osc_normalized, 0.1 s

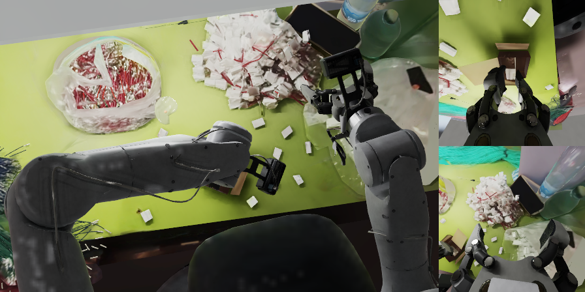R 455 -243 179, 79 12 -60, 15 -99 0, 121. L 323 2 54, 0 1 -100, -85 52 0, 18. Camera 187 32 1277, 15 -3 -99, -19 -98 0

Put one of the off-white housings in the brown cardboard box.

[0.000, 0.000, 0.000, 0.000, 0.000, 0.000, -1.00, 0.000, -0.003, -0.027, 0.005, 0.001, 0.001, 1.00]
